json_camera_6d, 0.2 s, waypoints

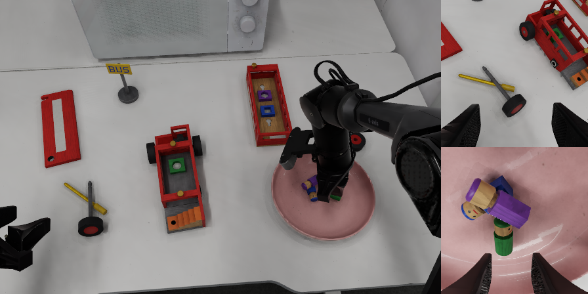R 235 72 718, 33 63 71, 43 -77 48, 32. L -293 110 540, 36 -20 91, 92 22 -31, 59. Camera 693, 0 -53 -85
{"right": {"position": [0.235, 0.072, 0.718], "rotation": [-0.842, -0.141, 0.520, 0.425, -0.767, 0.481], "gripper": 0.032}, "left": {"position": [-0.293, 0.110, 0.540], "rotation": [0.142, -0.954, -0.262, 0.923, 0.224, -0.315], "gripper": 0.059}}

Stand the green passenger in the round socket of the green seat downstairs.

{"right": {"position": [0.230, 0.082, 0.725], "rotation": [-0.845, -0.157, 0.512, 0.433, -0.762, 0.482], "gripper": 0.032}, "left": {"position": [-0.293, 0.110, 0.540], "rotation": [0.141, -0.954, -0.263, 0.923, 0.223, -0.315], "gripper": 0.060}}
